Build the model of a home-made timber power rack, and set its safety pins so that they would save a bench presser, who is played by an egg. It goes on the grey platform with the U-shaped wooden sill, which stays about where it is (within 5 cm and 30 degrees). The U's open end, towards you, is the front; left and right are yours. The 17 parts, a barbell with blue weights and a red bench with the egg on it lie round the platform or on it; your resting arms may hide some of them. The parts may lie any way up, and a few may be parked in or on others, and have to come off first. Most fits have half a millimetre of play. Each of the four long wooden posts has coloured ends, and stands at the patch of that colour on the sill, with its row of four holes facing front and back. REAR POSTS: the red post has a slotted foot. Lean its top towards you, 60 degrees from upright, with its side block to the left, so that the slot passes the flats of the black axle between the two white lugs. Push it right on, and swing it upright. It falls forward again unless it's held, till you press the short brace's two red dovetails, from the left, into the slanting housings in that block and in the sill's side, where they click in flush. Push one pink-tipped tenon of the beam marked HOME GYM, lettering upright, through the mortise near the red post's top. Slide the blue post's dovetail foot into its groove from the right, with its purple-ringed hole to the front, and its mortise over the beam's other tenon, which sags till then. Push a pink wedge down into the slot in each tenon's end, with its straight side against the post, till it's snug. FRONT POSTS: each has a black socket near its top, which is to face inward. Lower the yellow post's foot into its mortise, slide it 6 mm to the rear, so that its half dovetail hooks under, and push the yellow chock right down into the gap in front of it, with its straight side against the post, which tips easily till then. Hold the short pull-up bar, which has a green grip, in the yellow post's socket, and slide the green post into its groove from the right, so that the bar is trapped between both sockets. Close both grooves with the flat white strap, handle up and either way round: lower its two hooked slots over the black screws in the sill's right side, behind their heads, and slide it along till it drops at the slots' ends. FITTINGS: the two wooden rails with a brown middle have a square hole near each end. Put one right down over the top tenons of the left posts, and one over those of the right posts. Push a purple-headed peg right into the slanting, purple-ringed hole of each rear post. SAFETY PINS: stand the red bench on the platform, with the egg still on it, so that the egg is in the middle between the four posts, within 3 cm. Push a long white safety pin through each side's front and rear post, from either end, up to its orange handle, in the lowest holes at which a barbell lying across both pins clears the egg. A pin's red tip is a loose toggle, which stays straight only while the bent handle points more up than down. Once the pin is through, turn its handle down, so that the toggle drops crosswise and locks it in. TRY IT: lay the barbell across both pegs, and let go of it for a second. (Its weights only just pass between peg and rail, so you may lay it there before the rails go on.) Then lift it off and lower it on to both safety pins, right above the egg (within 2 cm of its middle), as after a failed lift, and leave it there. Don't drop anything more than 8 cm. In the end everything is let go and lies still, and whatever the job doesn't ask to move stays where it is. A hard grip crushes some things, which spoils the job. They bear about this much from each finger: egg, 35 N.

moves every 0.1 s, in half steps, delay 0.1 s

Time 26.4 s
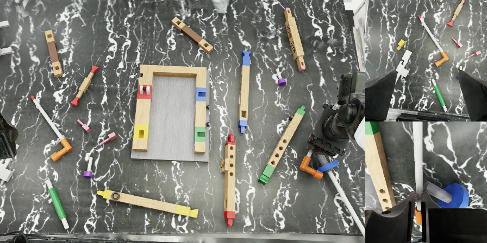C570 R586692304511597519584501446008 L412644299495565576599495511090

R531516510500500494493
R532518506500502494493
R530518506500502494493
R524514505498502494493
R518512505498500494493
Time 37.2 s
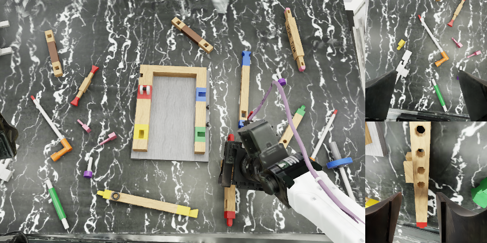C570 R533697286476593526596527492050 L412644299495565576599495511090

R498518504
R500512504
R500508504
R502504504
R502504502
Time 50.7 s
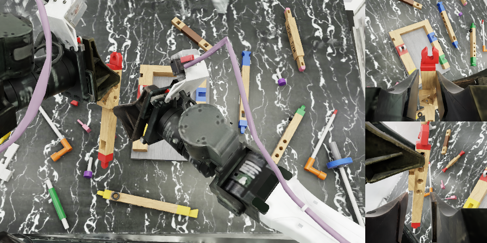C570 R477630309431521570565561546031 L469629321554555564584467457020

R500506500 L401540491479476527490
R506506494 L401538481479476525490
R511504487 L399534473477476525490
R517502481 L398532469477478525490
R523500475 L398534459473478523490
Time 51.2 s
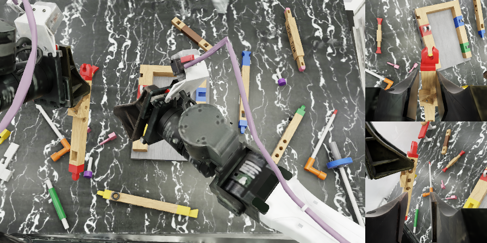C570 R477630308431521570565561546031 L453636318537569562593475472020

R529500473 L399534451471478523490
R531508472 L399532445469478522490
R525524477496502494500 L424522456477482517490
R525530481496502492500 L427520448475482511490
R527530483494502492500 L429518440472482507490
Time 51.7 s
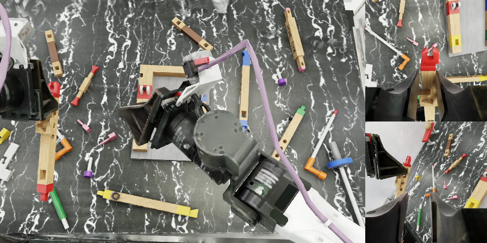C570 R480625305431517570563562547031 L439641311524580555597482484020

R531526482496500492500 L422520428468478506490
R535514484508496492500 L426518416466472496490
R535510486519492489500 L441516405463470486490
R531516484531486482500 L468510416467470472490
R525518481543484480500 L490504430472470461490
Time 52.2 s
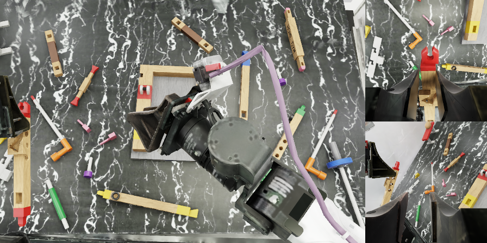C570 R485624303430516569563558551031 L426642300516587547598479504020

R519518473551480479500 L520498457477474451490
R516520467555480479500 L537494476483474445490
R514518463557480479500 L550486497489476440490
R512516463559482479500 L557480513493478436490
R508518462559482479500 L566472531497480436490
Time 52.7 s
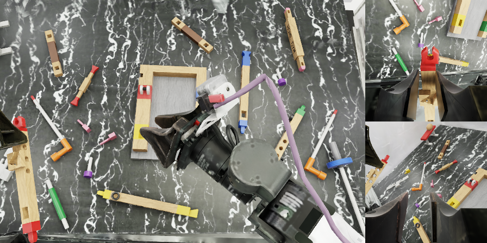C570 R489628297423506564562532572031 L430642296535583544586453519020

R506522462561482477500 L570468542499482434490
R506524466561482477500 L575466550495486432490
R504524468561482477500 L577468554493490432490
R503522472559484477500 L585470556489496432490
R499520472559484477500 L589472554485498433490
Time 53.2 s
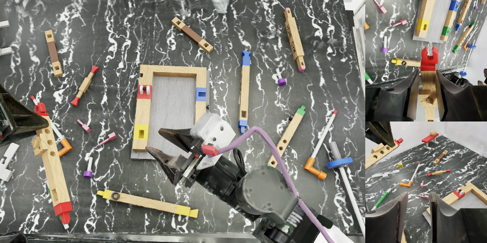C570 R489632292418499557557503582031 L441640304555570546567430525020

R497518476561484479500 L593474547481502435490
R497518480561484479500 L594476545477504435490
R495516484561486479500 L598484537471508439490
R493514488561486479500 L598490531467510444490
R490518493561486479500 L589494521466510452490
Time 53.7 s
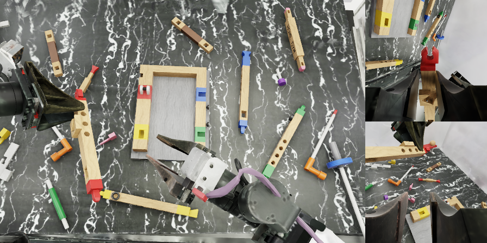C570 R488632290412491546547467582031 L461641311578553533543416534020

R488520495559486479500 L577496514466510460490
R492518496545490486500 L551490509474506469490
R494514498543490488500 L540492508477504475490
R496510502543492488500 L534496504479504479490
R496514502539494488500 L532500502479506481490
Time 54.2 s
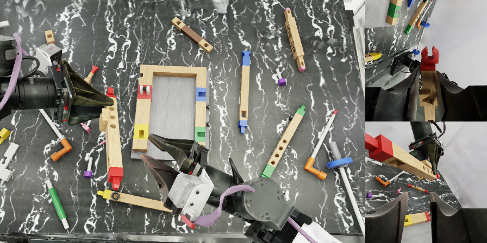C570 R485632289408487538538446575031 L470642312585546525534416542020

R492516504543492488500 L522500501481504485490
R492514506545492488500 L510494501485502489490
R494514506540494490500 L504490500490502491490
R496510504536494492500 L502490498492502490490
R494502502534494494500 L502490498492502490490
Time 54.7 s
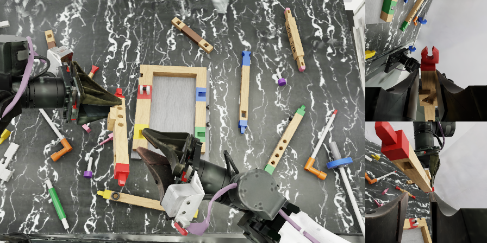C570 R483633291406486531531429563031 L472643312586545523532416545020

R494502506532496494500 L502492498492502492490
R493502510532496494500 L500494498492502492490
R494498508526498497500 L500498500494500496490
R498492506520498499500
R500488502516500501500
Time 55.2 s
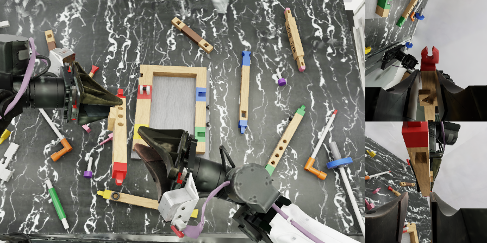C570 R481635292404486526526421555031 L473642312588543520529417547020

R502488502512500501500
R502492502508502502500
R502494504506502502500
R502496504
R502500504
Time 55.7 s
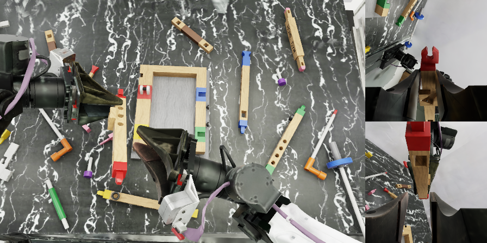C570 R481633292404484525527418551031 L473642311588542520529417548020

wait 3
R500504502
R500504500
R500504500
hold
hold
R490498499498500498508
R478494499498498498508
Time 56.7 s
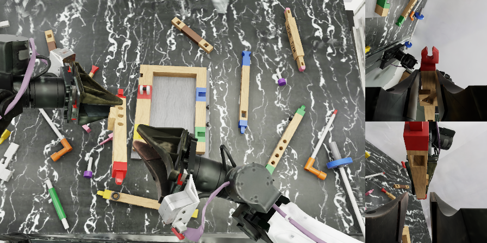C570 R481633292405483525528418550032 L473642311588542520529417548020

R470492500498498498506
R468494504
R476504503
R480506505496504496500
R480506507496504496500
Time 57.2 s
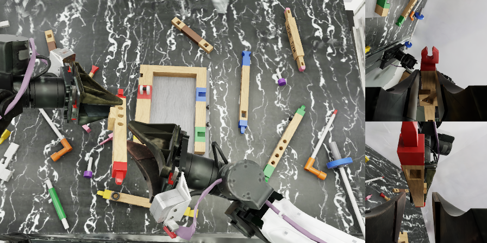C570 R477631293404482523527418550038 L473642311588542520529417548020

R480502505
R480502507
R480502507
R482504507
R486506505
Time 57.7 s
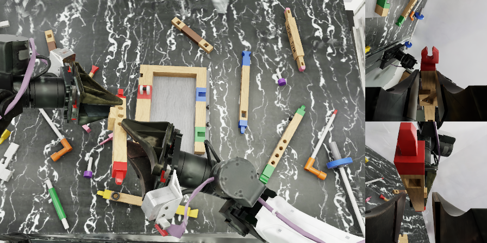C570 R474630294404483523527418550038 L473642311588542520529417548020

R492506502
R494506502
R494504500
R494504502
R494504500
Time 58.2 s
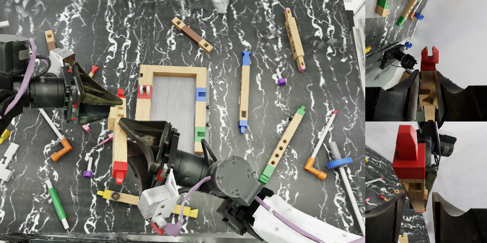C570 R473630294404483524527418551038 L473642312588543520529417548020

R498504502
R498504502
hold
hold
hold
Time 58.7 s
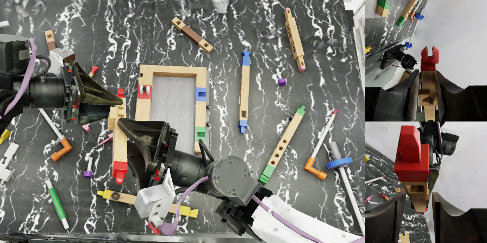C570 R473631294404485525527418551038 L473642312588543520529417548020

hold
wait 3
R500498498500500502471
R500498498500500502471
R500498498500500502478
R500498498500498502490
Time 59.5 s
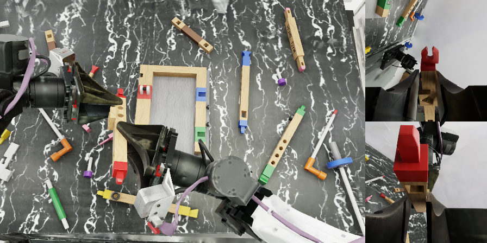C570 R473631294405484525527418551020 L473642312588543520529417547020

R500498498500498502490
R500498498500498502490
hold
hold
hold
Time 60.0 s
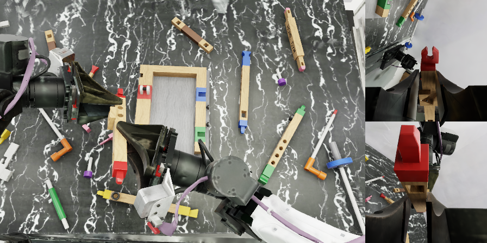C570 R473631294405484525527418551020 L473642312588543520529417548020

hold
R508500500498500500490 L500500500500500500514
R514500503496502500490 L502498498500500498511
R520500503494502500490 L500500500500500498509
R526500501492502498490 L500500498
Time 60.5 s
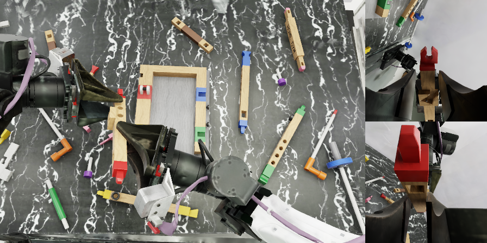C570 R473631294405484525527419552020 L473642312588543520529417548031

R534502500490504499490
R540502500488504499490
R556512505476508497490 L488496497
R571518516466512498490 L476492495
R583524526458518498490 L466486492
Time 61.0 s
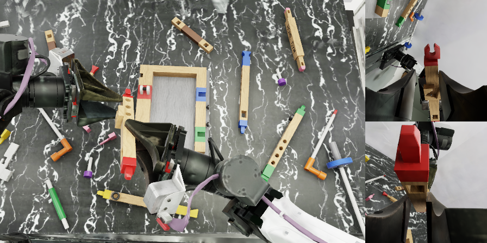C570 R481629297406485531532425558020 L471642312588543522528417549030

R588530530450520499490 L459480486
R584542530446522499490 L459480482504506502500
R582552530442522499490 L459484480504508502500
R580556528440524499490 L464514494516510509500
R580558528438524501490 L468542506527512517500
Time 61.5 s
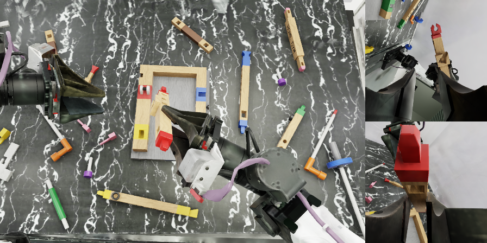C570 R496630303412491547543443570020 L463639313586544525530415544030

R579554526440528503490 L479566519535512524500
R579550526442530505490 L484584531540512530500
R577544524444530507490 L482598543544508534500
R579536524446532509490 L480606549546508536500
R581528524448534511490 L477608551548506538500
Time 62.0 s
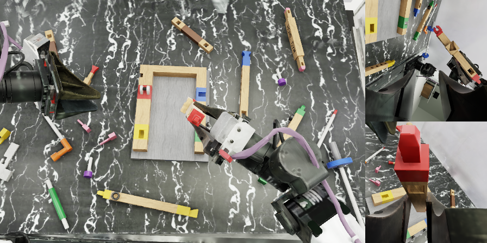C570 R510637309421506562557469576020 L460649318581549531544413522030

R579516520452536510490 L477602555550506540500
R579508518455536512490 L477598553550506542500
R579506516457538512490 L477594555550506542500
R581510512457540512490 L475592553550506542500
R581514510457540512490 L473592553548506544500
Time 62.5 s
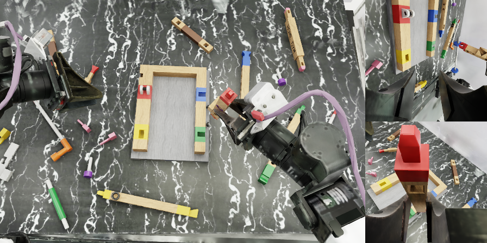C570 R524639313436518574575493566020 L456663327572554544561421497030

R582514506456540510490 L471588554548506544500
R584514504458542510490 L469582554548506546500
R586512500458542508490 L466578550548506546500
R586514496460542506490 L464574550548504546500
R588516492460542502490 L462570548546504548500
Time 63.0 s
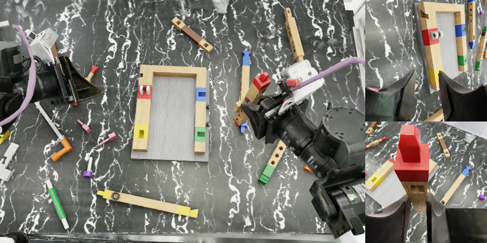C570 R537641315452532582587509548020 L451673334562556555575438479030

R588520490458542500490 L460566548547504550500
R587528488455538490490 L458560546545502550500
R589534487453534484490 L458556542542502548500
R565532485463524484490 L468542532530502537500
R541526482475514487490 L471536527526500533500
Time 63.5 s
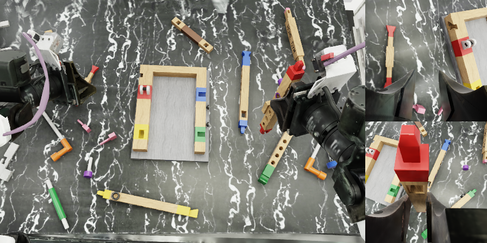C570 R552643317472551582596515524020 L445681341550555567587463466030

R521518479486506491490 L471534523524500533500
R513508483494502492490 L471536519524500531500
R511500489496502494490 L473540515520500531500
R510498492498500494490 L475538513518500529500
R508496492 L477532513517498527500
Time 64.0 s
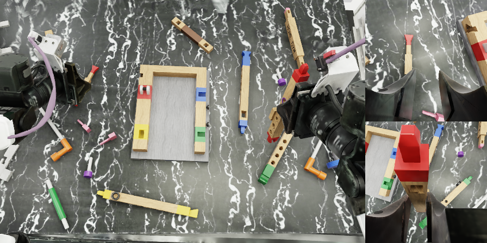C570 R554646314475557578597514521020 L441683345543553573590480462030

R508494496 L479532511515498525500
R506494498 L480532509513498523500
R504494500 L480534509513498523500
R500492500 L480534509511498523500
R500494500 L484530507509500520500
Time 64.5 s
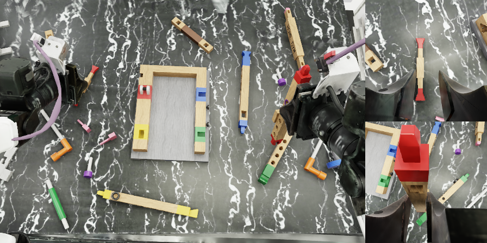C570 R555646314476557578597512521020 L438685348537551578592492461030

L486530507507500518500
L488532507507498516500
L490534506507498516500
L490536506505498514500
L492532500505498512500
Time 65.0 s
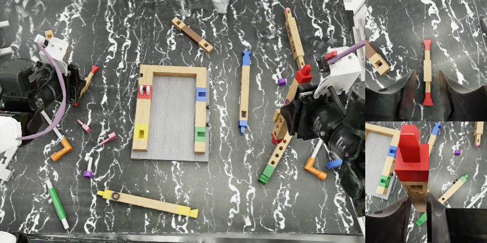C570 R555645314476557579597512521020 L437688350534550580592499461030

L494526498503498510500
L494522496502498508500
L496520496500498508500
L496522494500498508500
L496522494498498508500
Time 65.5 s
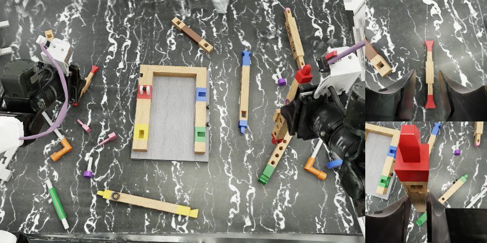C570 R555645314476557579597512521020 L436688351533549581592501461030

L496522492498500506500
L496514496
L498506498
hold
hold
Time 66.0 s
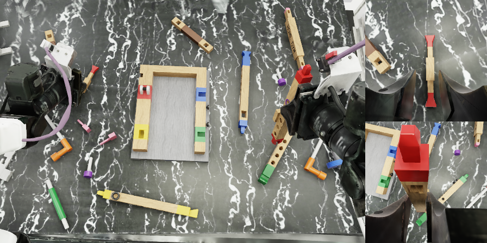C570 R555645314476557579597512521020 L436691350532550580592504461030

hold
hold
hold
L500500500500500500513
L500500500500500500513
L500500498500500500511
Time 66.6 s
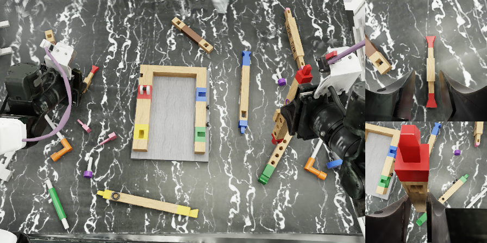C570 R555645314476557579597512521020 L436691350532550581592504461042

hold
hold
hold
L504506508
L509516514500500498500
L511524517
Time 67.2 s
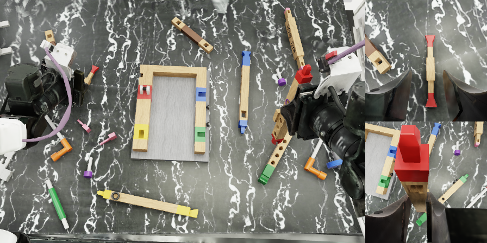C570 R555645314476557579597512521020 L436692350532550580592504461043

L511524519
L509508522
L507494528506498498500
L508490532508498496500
L508490532508498496500
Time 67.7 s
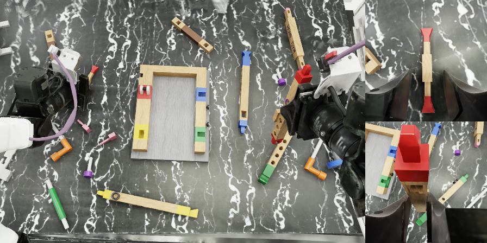C570 R555645314476557579597512521020 L437698350532553579592503461043

L508492530506498496500
L510496530504498496500
L509498526
L507498522
L505498514
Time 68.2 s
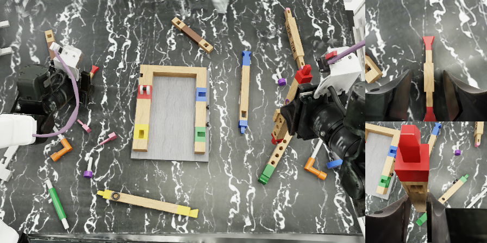C570 R555645314476557579597512521020 L438698353532550580592504460043

L505498510
L505498510
L503498510
L502498506
hold
